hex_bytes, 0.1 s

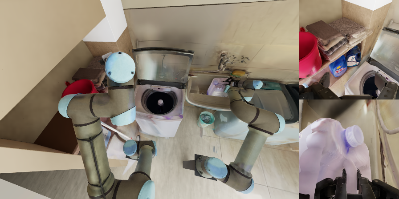R 753 988 792, -35 64 68, 8 -70 71, 20. L -212 390 388, -39 71 59, 84 0 55, 88. Camera 1073, -9 84 53, 99 10 0

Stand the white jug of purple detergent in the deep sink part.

7C47F57F380580680AFF4800800800800800800000
